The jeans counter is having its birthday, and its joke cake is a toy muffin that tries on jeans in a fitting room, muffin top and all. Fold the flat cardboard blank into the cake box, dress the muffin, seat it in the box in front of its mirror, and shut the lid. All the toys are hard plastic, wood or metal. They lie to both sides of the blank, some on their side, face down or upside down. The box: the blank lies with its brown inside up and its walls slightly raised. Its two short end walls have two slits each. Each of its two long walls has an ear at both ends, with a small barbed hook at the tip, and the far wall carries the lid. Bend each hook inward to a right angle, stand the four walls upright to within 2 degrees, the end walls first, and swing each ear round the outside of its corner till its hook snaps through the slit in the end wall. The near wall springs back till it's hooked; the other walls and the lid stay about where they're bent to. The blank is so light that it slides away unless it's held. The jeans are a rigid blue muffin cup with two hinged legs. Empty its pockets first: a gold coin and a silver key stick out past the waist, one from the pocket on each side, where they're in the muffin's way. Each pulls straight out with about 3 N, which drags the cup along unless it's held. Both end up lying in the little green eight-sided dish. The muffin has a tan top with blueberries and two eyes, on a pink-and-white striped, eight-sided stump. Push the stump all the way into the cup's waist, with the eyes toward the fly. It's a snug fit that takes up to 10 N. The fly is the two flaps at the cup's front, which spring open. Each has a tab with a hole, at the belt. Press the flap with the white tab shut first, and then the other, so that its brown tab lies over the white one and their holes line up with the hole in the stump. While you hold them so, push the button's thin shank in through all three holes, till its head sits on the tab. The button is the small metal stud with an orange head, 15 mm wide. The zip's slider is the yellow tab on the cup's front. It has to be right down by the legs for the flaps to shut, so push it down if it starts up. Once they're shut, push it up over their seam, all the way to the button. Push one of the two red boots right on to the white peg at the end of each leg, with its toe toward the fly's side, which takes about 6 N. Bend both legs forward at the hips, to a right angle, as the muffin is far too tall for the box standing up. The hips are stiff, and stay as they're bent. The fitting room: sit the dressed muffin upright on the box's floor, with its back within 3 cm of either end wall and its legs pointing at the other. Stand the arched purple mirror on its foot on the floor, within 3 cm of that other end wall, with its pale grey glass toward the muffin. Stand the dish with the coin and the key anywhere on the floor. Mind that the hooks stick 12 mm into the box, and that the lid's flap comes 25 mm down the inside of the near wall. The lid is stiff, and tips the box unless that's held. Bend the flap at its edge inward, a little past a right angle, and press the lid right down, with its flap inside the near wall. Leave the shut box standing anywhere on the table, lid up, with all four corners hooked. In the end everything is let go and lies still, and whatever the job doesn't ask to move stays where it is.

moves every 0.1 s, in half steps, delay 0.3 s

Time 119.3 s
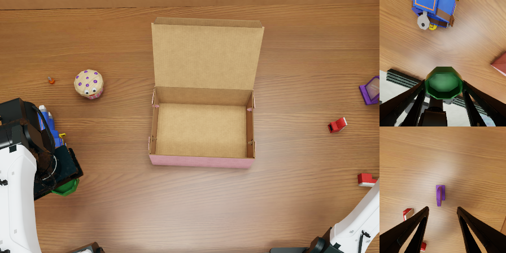C570 R633695350494597525598502519050 L434692283502600495588500548059

R490502500 L563476529509508502490
R494500498 L579476534509514502490
L554480528507504500490
L557484527506502502490
